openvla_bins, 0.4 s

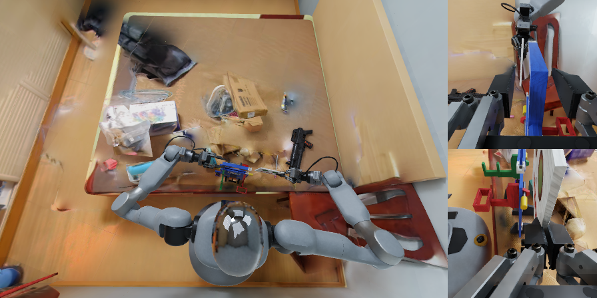R 312 147 1130, -86 -4 52, 19 -95 24, 5. L 1 79 1057, 98 19 -5, -20 93 -30, 42. Camera 1454, 1 -32 -95

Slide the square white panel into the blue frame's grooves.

111 135 128 120 126 129 0 128 128 128 128 128 128 109
